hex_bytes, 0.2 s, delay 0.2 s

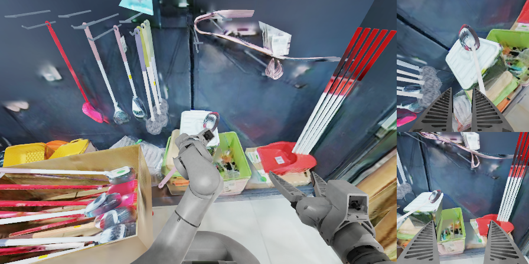R 296 435 287, 3 37 93, 100 -1 -3, 119. L -49 515 520, -12 60 79, 58 69 -43, 43. Base. Camera 825, 0 66 75, 100 0 0

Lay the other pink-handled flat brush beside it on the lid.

8008008008008008000287016F972D879822931A31800800800
